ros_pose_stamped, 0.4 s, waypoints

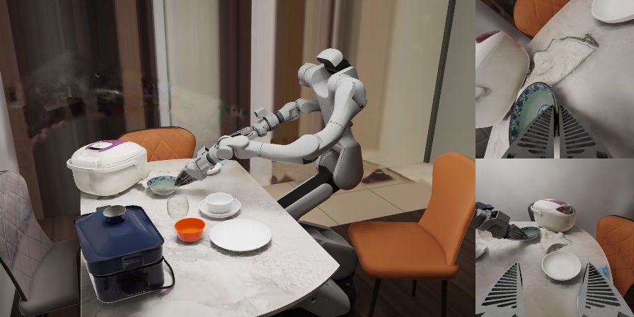R 349 -265 159, 92 -1 -38, 0 -100 1, 119. L 692 -101 41, 49 -58 -64, -77 4 -63, 6. Camera 1067 1677 817, -33 -88 -34, -94 35 0
right_pose: {position: {x: 0.3491, y: -0.2646, z: 0.1588}, orientation: {x: 0.831, y: -0.001, z: 0.556, w: 0.003}}
right_gripper: {position: 0.1193}
left_pose: {position: {x: 0.6919, y: -0.1007, z: 0.0413}, orientation: {x: -0.548, y: 0.722, z: -0.422, w: 0.022}}
left_gripper: {position: 0.0059}

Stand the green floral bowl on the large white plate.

right_gripper: {position: 0.1192}
left_pose: {position: {x: 0.6784, y: -0.0633, z: 0.1692}, orientation: {x: -0.548, y: 0.722, z: -0.421, w: 0.022}}
left_gripper: {position: 0.0000}
